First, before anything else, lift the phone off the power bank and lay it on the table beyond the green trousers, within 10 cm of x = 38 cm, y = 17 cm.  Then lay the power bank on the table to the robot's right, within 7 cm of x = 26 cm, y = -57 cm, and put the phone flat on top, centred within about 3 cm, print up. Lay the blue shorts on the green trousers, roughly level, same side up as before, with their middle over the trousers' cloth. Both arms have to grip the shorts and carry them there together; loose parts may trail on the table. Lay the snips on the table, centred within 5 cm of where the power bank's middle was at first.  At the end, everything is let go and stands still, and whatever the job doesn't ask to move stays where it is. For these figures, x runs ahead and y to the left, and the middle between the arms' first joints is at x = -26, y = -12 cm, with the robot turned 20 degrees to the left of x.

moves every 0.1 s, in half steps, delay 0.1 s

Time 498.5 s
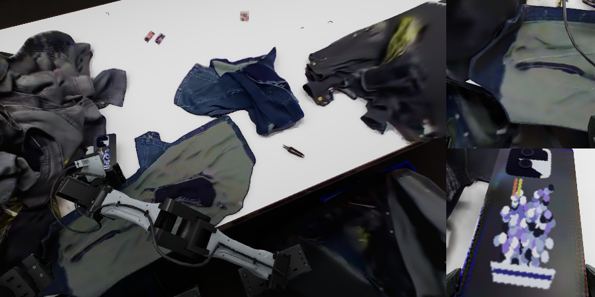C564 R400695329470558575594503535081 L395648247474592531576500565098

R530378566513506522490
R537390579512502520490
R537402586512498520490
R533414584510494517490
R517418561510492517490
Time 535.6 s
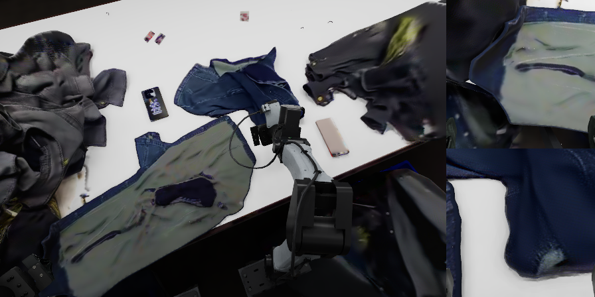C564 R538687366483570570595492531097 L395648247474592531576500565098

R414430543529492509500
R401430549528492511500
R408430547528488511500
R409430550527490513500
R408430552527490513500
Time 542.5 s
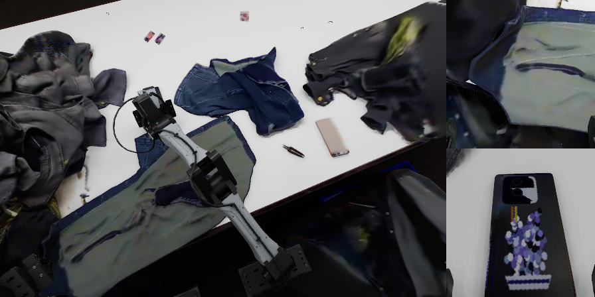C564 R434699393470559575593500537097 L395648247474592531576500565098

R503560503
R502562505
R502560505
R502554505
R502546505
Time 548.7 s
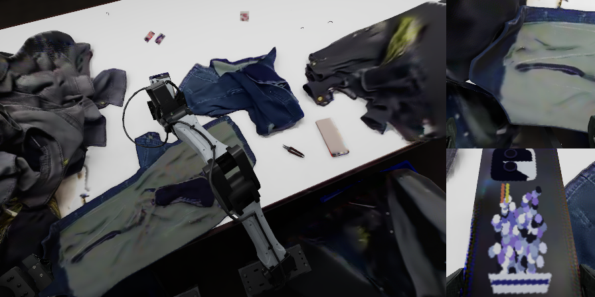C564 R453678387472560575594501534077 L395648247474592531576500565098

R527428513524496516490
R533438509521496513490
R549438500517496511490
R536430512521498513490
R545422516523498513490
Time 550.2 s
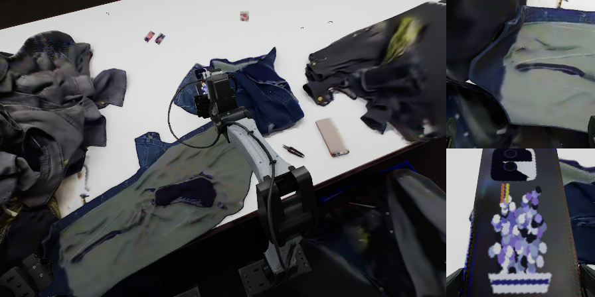C564 R493664378475560576595503530077 L395648247474592531576500565098

R540462512520494508490
R545458518523494507490
R545460516523494507490
R556468505521492506490
R540468512521494506490
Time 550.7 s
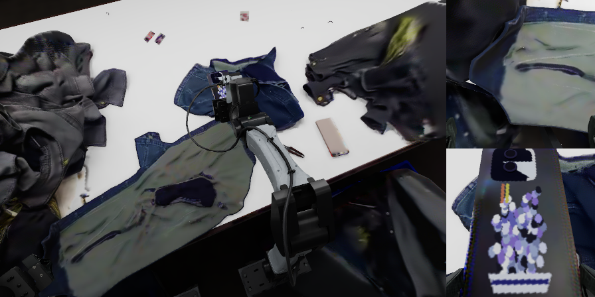C564 R507664374475561575596504529077 L395648247474592531576500565098

R546466514521494506490
R548468515522492504490
R557472508522492504490
R542472513522492504490
R547470512522492504490
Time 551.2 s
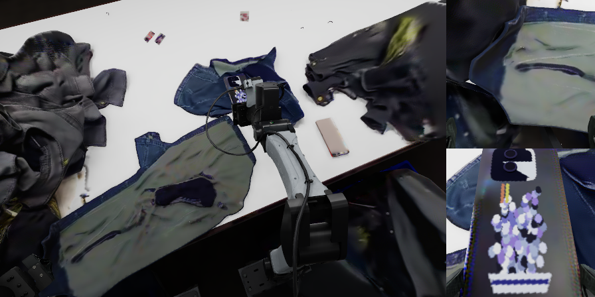C564 R521664371476562575596505526077 L395648247474592531576500565098

R549470513521490502490
R560474507521490502490
R545474512519492501490
R546480508517492500490
R549484507516490502490
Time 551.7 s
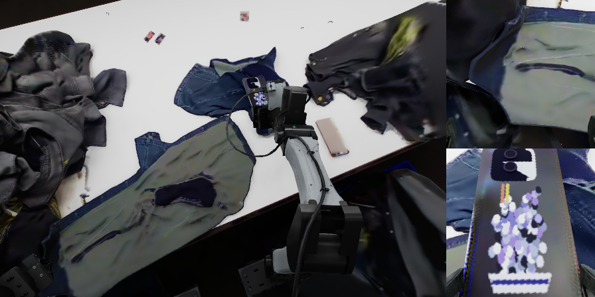C564 R536664369478561576597505524077 L395648247474592531576500565098

R560486500514488501490
R550486505514490501490
R550488505515490500490
R548490504515488500490
R558492501515488500490
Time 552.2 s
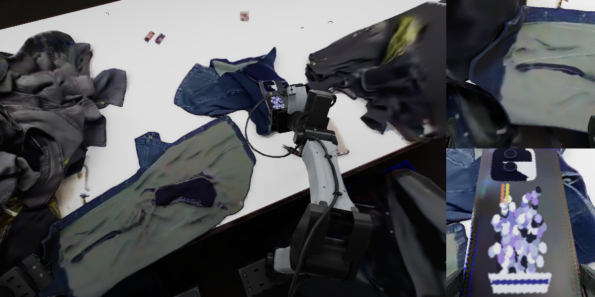C564 R549664365479561576597505523077 L395648247474592531576500565098

R547492506515488500490
R550498505515490500490
R552504506513488499490
R559510504513486499490
R548512509511488500490
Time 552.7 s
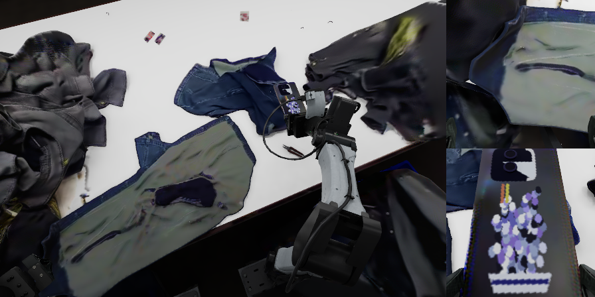C564 R562665361480561577597504522077 L395648247474592531576500565098

R549522511511488500490
R553528513511488500490
R564530513511486500490
R554522515511488500490
R555522518511488500490
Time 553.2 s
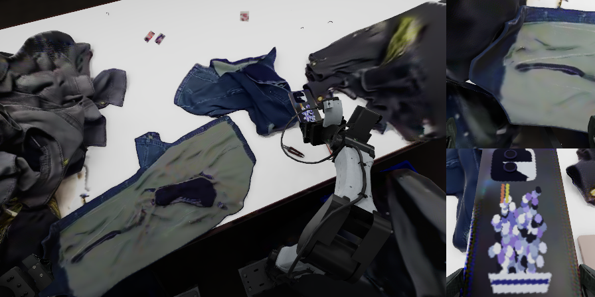C564 R576670357481562576598505521077 L395648247474592531576500565098

R556522516513488499490
R564526517515486500490
R552524516513488499490
R556528516513488499490
R556530516513488499490
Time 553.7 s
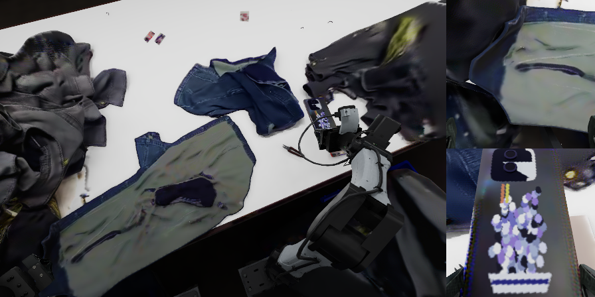C564 R589675354482563575598504519077 L395648247474592531576500565098

R565536515513486499490
R552532514513488501490
R554538511513488501490
R552540510513488501490
R559546513513488501490
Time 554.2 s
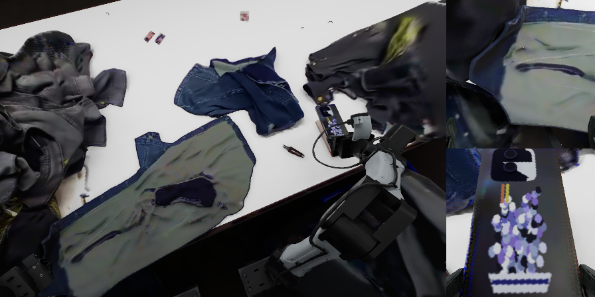C564 R600681352483564575598503519077 L395648247474592531576500565098

R556564512512488503490
R548574510512490503490
R527564513514488503490
R513558520514488501490
R507548526518488499490
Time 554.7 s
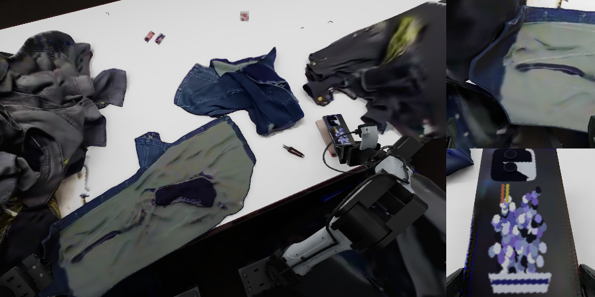C564 R610693349483566573598504519077 L395648247474592531576500565098

R504548527520488499490
R499544523516490502490
R494546519516490504490
R491546518513490505490
R491544518513490505490
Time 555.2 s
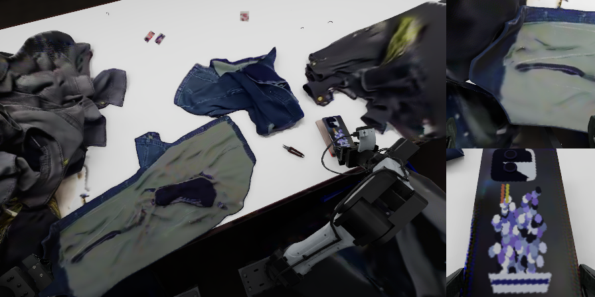C564 R612697350484565575598501520077 L395648247474592531576500565098

R491546516513490505490
R490546515513490505490
R490546515513492505490
R488544514513492505490
R490538513512492507490
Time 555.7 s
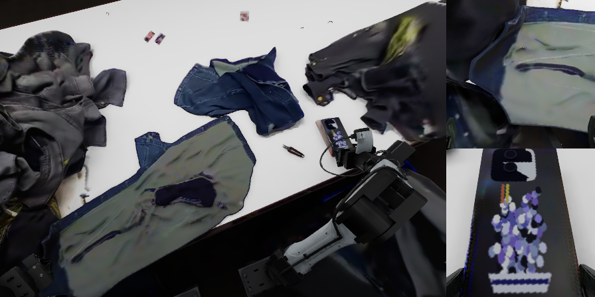C564 R612701350484565575598501520077 L395648247474592531576500565098

R490532513512492507490
R490528515512492507490
R490524515512492507490
R490524515512492507490
R490526515512492507490
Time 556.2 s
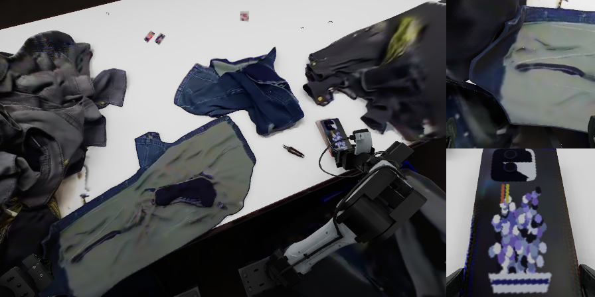C564 R612703350484564575598501521077 L395648247474592531576500565098

R490522513510492506490
R492512510509494504490
R492508503503496503490
R494510498
R495510496
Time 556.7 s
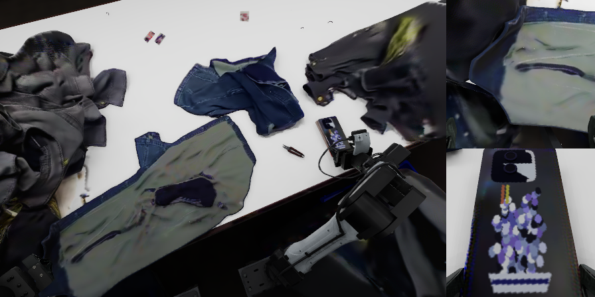C564 R612704353480559578597501524077 L395648247474592531576500565098

R495510496
R496510494
R496510494
R496510494
R497510497
R498510495
R498508495
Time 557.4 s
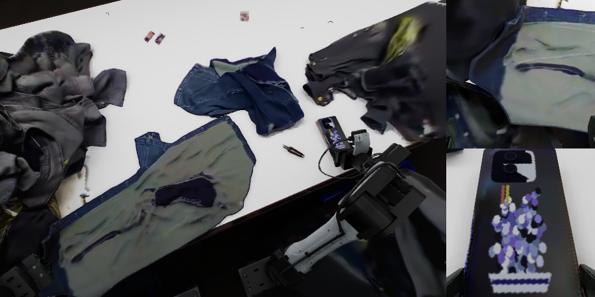C564 R612704353480559578597500525077 L395648247474592531576500565098

R498508495497502503522
R498508495497502503522
R497506497497502503520
R502496501
R506490502
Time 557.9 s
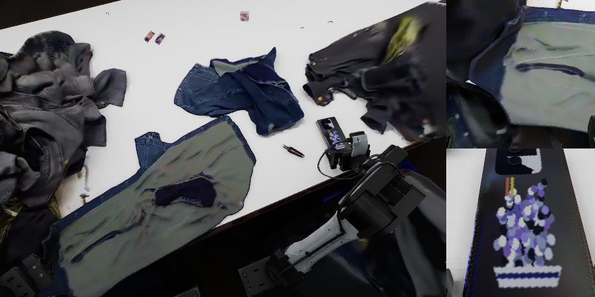C564 R610707352478560577597504525097 L395648247474592531576500565098

R506490502
R506490502
R506490502
R506490502
R506490502
R504492501
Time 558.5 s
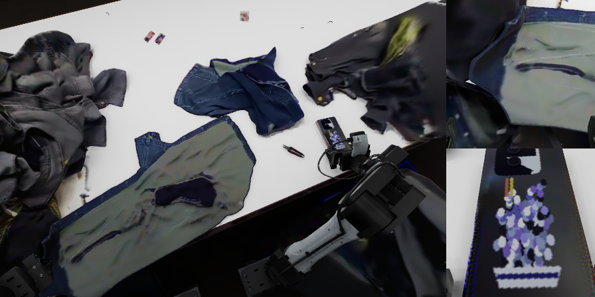C564 R610707352478560577597504524097 L395648247474592531576500565098

R504492501
R504492501
R504492501
R504492501
R503492503
R503492503
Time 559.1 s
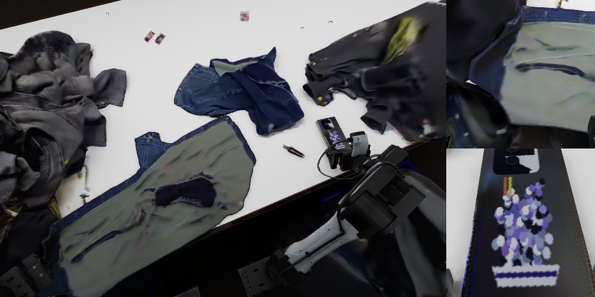C564 R611707352479560577597504524097 L395648247474592531576500565098

R501492503
R501494503
R501496503
hold
hold
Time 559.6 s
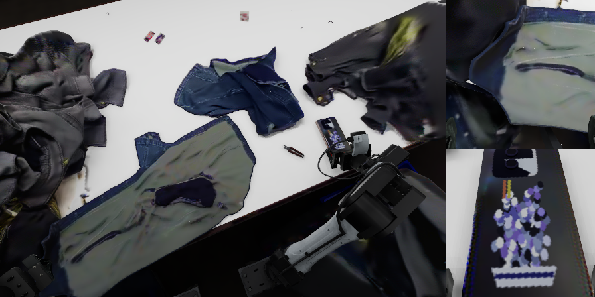C564 R611706352479560577597503524097 L395648247474592531576500565098

hold
R505460504507498492500
R508420507512498486500
R509386510517498479500
R507370509520498478500
R478406500509484482500
R452446491496470488500
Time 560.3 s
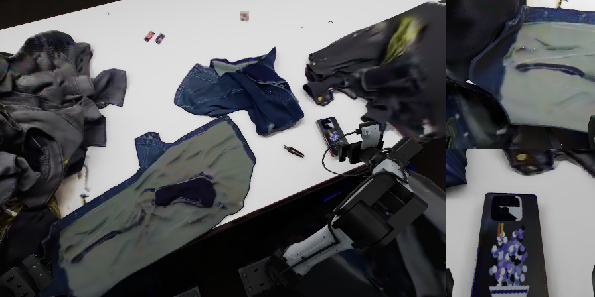C564 R613688354486554583597489524097 L395648247474592531576500565098

R427492484484456496460
R411516480478450500460
R403528474477446504471
R400536471474446505492
R400542469474446507495
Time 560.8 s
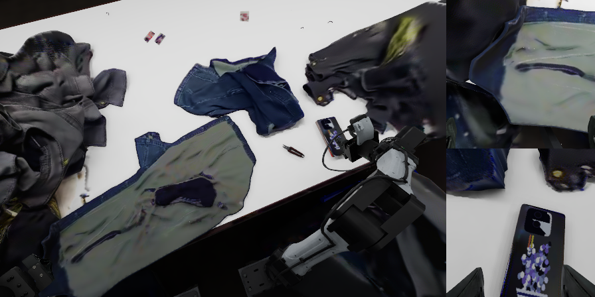C564 R602682352472561574587483547053 L395648247474592531576500565098

R401550467470446510500
R407556463470450512500
R420552464470456510500
R431548464471464508500
R454540471477476508500
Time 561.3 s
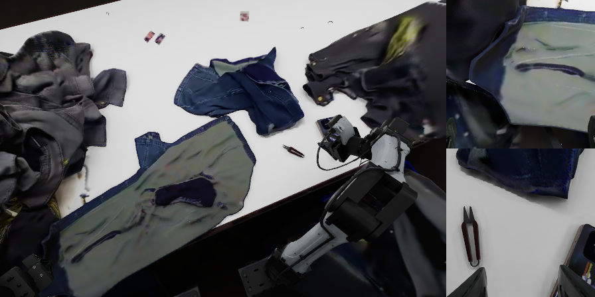C564 R587685350453569555568488572050 L395648247474592531576500565098

R461536474480480507500
R467536476480482507500
R468536478480482507500
R469534481480484507500
R470534479482486508500
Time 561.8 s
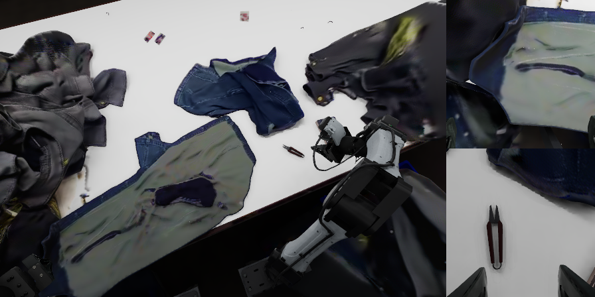C564 R581686348448572545559492581050 L395648247474592531576500565098

R472534478482486508500
R471532480482486508500
R475532481482488508500
R479530483484492509500
R485528483486496509500
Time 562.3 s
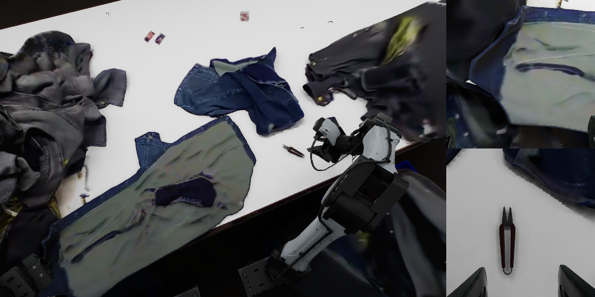C564 R578687347445574539553494585050 L395648247474592531576500565098

R489526485486498509500
R489528485486498509500
R489526485486498509500
R490524487488498508500
R493512491491498505500
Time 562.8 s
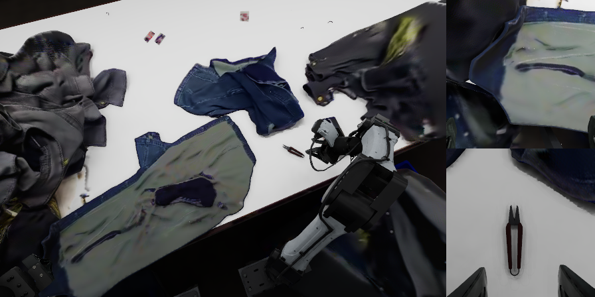C564 R577690345443574536552499586050 L395648247474592531576500565098

R497502497
hold
hold
hold
hold
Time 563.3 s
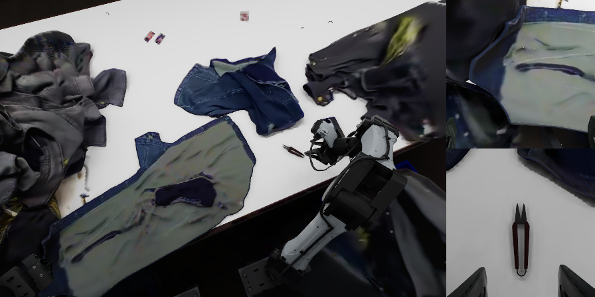C564 R576690344442574533551502586050 L395648247474592531576500565098

hold
R486526509
R472546517500502500500
R467554519
R473558519
R489550522504508500500
R497544518505508498500
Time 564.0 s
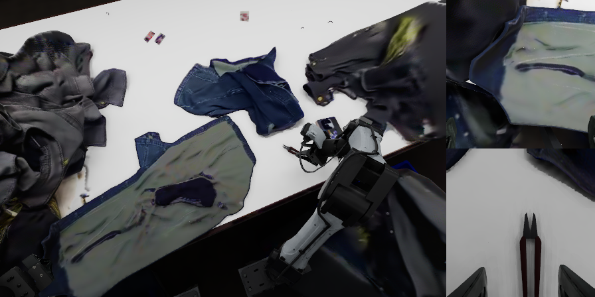C564 R570698346441574531549503587050 L395648247474592531576500565098

R498536516504508500500
R499530514504506500500
R497526512504504500500
R497526507
R497524507
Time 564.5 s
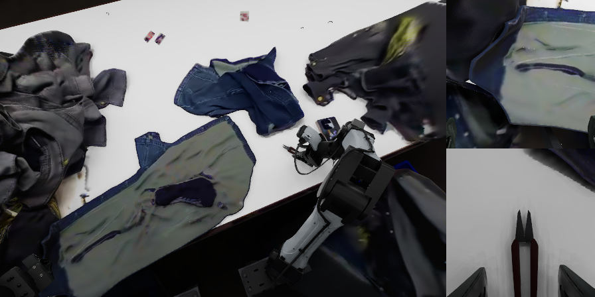C564 R569704348442575533551502586050 L395648247474592531576500565098

R498524506
R496524505
R497520503
R497514503
R499508504
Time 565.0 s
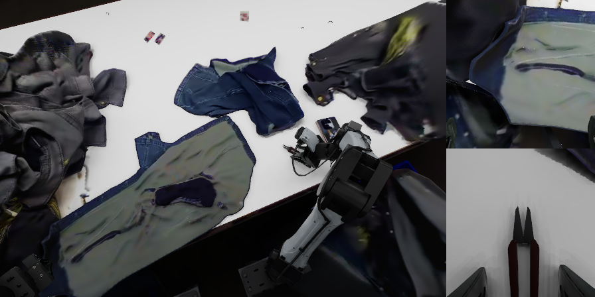C564 R569707348442575533551501586050 L395648247474592531576500565098

R499506502
R498506499
R498506499
R499506497
R500504496
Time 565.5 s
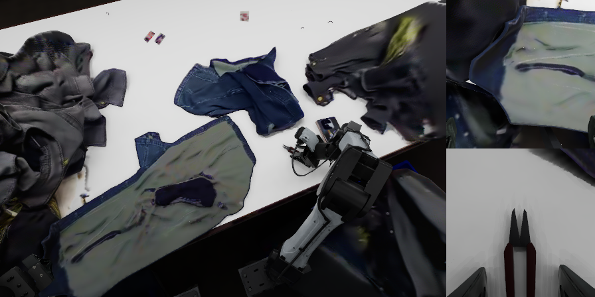C564 R569707349442574535552500586050 L395648247474592531576500565098

R500506496
R502504494
R502504494
R502504494
R502504494
R502504494
R502504494496500499495
R502504494496500499495
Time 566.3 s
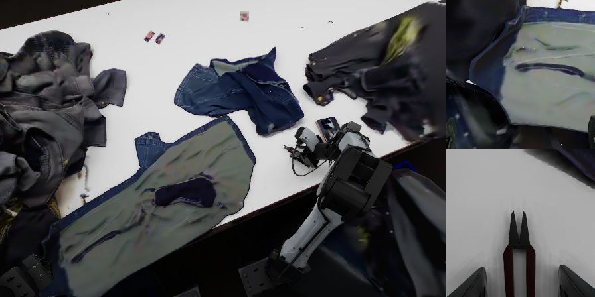C564 R569707349441573535552500585049 L395648247474592531576500565098

R500504496496500499492
R500504496496500499492
R501504496496500499492
R501504496496500499492
R500504496496500499492
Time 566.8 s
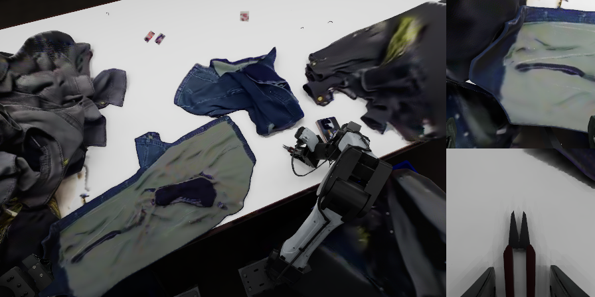C564 R569707349442573535552501585037 L395648247474592531576500565098

R500504496498500499492
R500504496498500499492
R500504496498500499492
R501504498498500499492
R501504498498500499492
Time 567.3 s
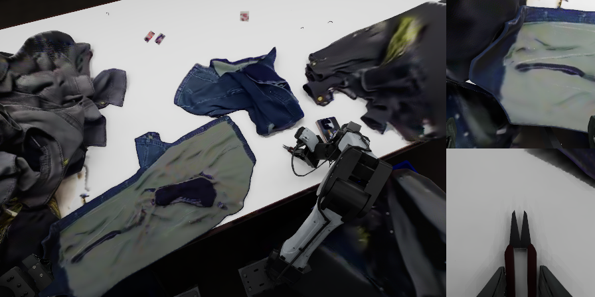C564 R569707349442573535553501585023 L395648247474592531576500565098

R501504498498500499492
R501504498498500499492
R501502498498500499493
R501504498498500499494
R501504498498500499495
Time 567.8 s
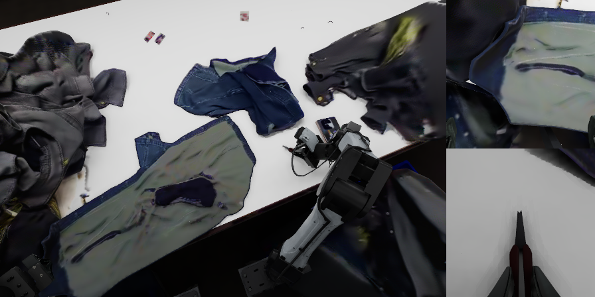C564 R568707349442573535553501585014 L395648247474592531576500565098

R505464504507500494495
R507426509513500490506
R510388513520500487500
R510354523529500486500
R478340528534498490500
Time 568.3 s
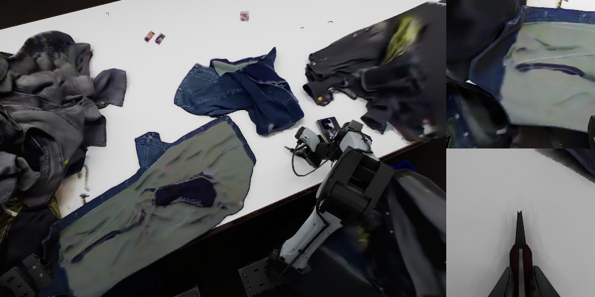C564 R570704347446577534553499585014 L395648247474592531576500565098

R448342527533498492500
R418376521527498498500
R402410513518498503500
R405436512515500506500
R437446518515502506500
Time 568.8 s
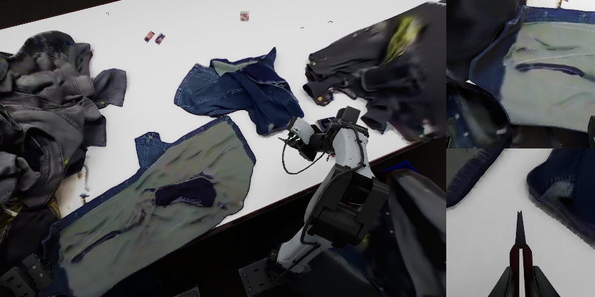C564 R558687347451578538550490586014 L395648247474592531576500565098

R440442521519502506500
R435436523521502506500
R415432518521502506500
R431432522521500506500
R432434525521502506500
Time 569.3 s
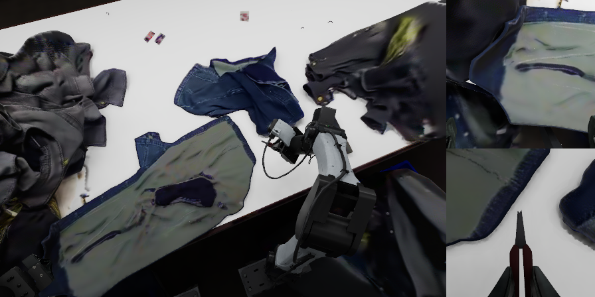C564 R543686344450579535550494586014 L395648247474592531576500565098

R429438526521502506500
R415440518520502508500
R427438520522500509500
R428436523522500509500
R425438526522502511500
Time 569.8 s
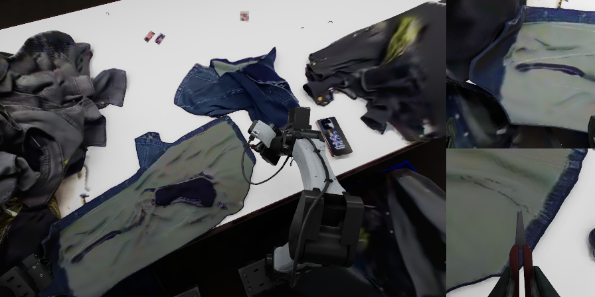C564 R529685342451580534550494586014 L395648247474592531576500565098

R409440522520500510500
R425438522522500511500
R426438524521500513500
R422438523521502513500
R408440521521500513500
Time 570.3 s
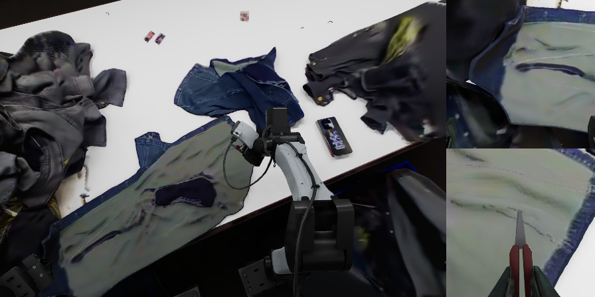C564 R516685341452581533550495586014 L395648247474592531576500565098

R419440519523498513500
R422438523522500515500
R419438524522502515500
R403438522521502517500
R414440522521498517500
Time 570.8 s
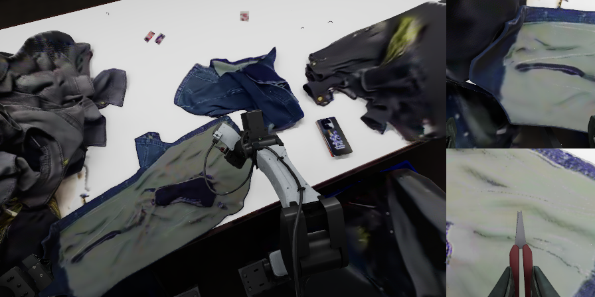C564 R502685339453582532550495586014 L395648247474592531576500565098

R416442522519500518500
R413444523517502517500
R398446524517500517500
R408446526516498519500
R408442532518500520500
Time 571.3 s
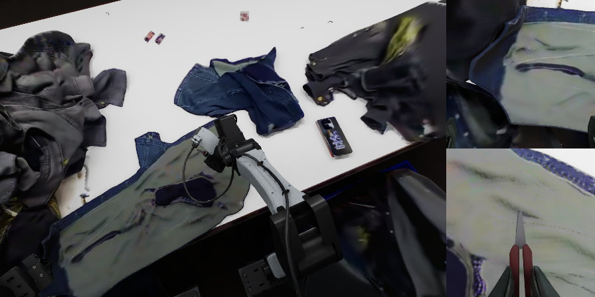C564 R488686336453582532549495587014 L395648247474592531576500565098

R405438533518500520500
R388436533517500522500
R400436529517498522500
R403438528516498524500
R399438526514500523500
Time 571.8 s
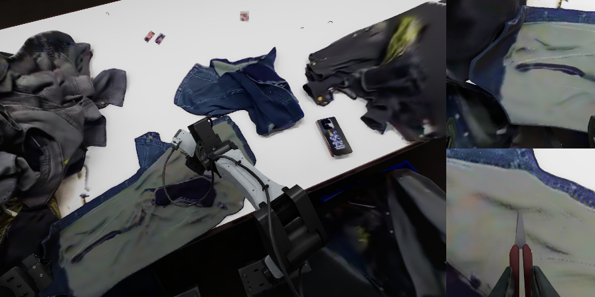C564 R474687335454583531549495587014 L395648247474592531576500565098

R382438526514498523500
R395436525516496524500
R396438523514498523500
R396440523514500525500
R381442523512498524500
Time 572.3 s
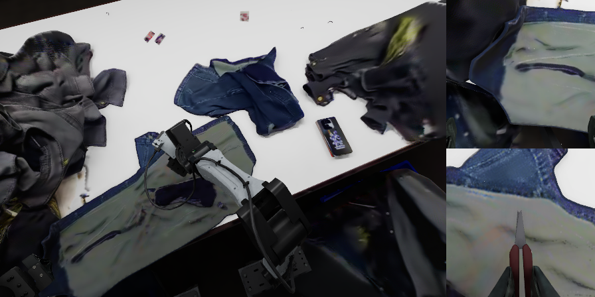C564 R461687334454583532550494587014 L395648247474592531576500565098

R396442517512496524500
R396444517510496523500
R395444516510498523500
R378446514509498525500
R396450506508496523500
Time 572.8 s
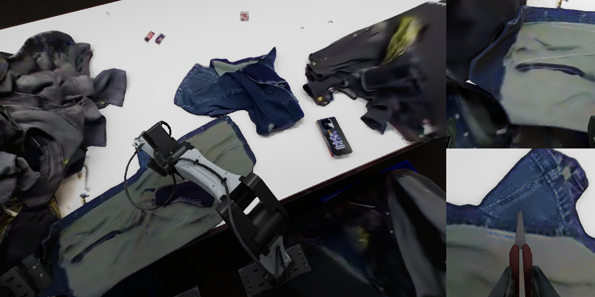C564 R446688334453582533550494586014 L395648247474592531576500565098

R399454505506496522500
R397454509504498521500
R382454509506498524500
R401454506504496523500
R401458499503496520500
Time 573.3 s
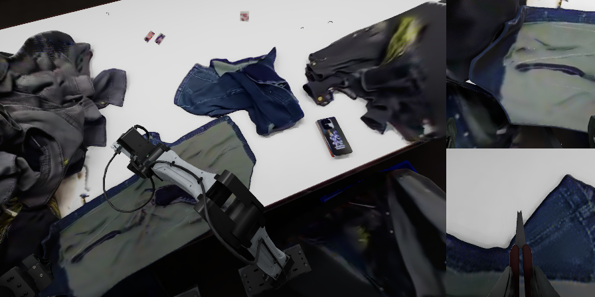C564 R430690333451581533550495587014 L395648247474592531576500565098

R398458502503496520500
R384458503504496523500
R402460497503496520500
R405466494501496520500
R401468499501496520500
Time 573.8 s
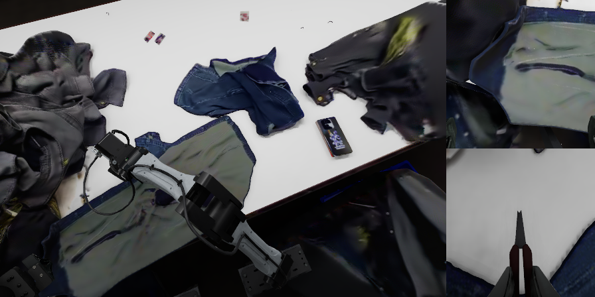C564 R416693331450581532549496587014 L395648247474592531576500565098

R388470500503496520500
R393490498503496520500
R407506495501494518500
R432502499500496517500
R445498508500496517500
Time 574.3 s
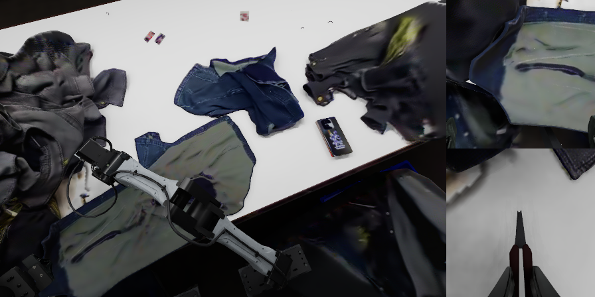C564 R401700330449580531549497587014 L395648247474592531576500565098

R452488511501496520500
R452480513504496523500
R454470512504496523500
R452466513506496524500
R454472512506494522500
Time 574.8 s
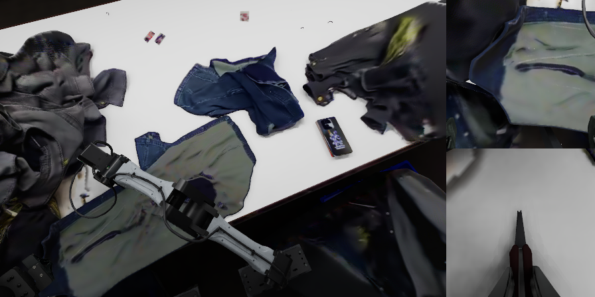C564 R399707331451581531550498587014 L395648247474592531576500565098

R457478511504494521500
R458482507503494519500
R461488506503494519500
R464494505502494516500
R466498504500494515500
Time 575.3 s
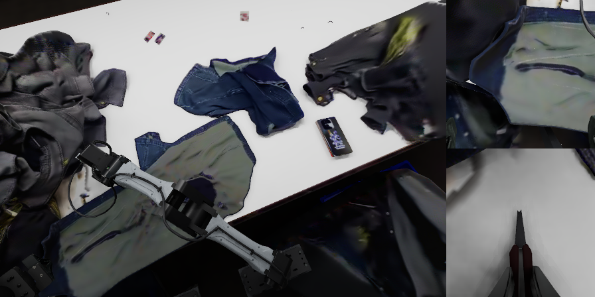C564 R396707332448579532550497586014 L395648247474592531576500565098

R469498503501494513500
R472498500499494513500
R475498497498494510500
R477498497498494510500
R477498497498494510500
